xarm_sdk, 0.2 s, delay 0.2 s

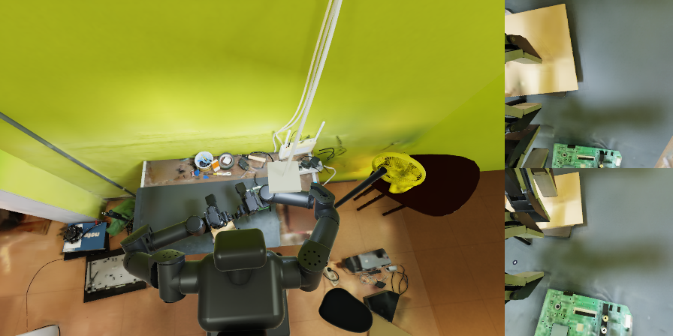R 293 2 73, -9 24 -97, 34 -90 -26, 49. L 263 88 64, 8 -21 -97, 34 -91 23, 56. Camera 13 -34 1352, 40 -2 -92, -5 -100 1
right.set_servo_cartesian([292.7, 1.9, 72.6, -165.0, 0.0, 20.8])
right.set_gripper_position(388)
left.set_servo_cartesian([263.0, 88.3, 64.4, 166.9, -0.1, 20.4])
left.set_gripper_position(444)

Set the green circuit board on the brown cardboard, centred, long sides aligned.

right.set_servo_cartesian([309.1, -19.0, 74.0, -163.4, -0.2, 18.8])
right.set_gripper_position(394)
left.set_servo_cartesian([280.0, 68.7, 64.5, 165.9, -0.2, 18.8])
left.set_gripper_position(504)
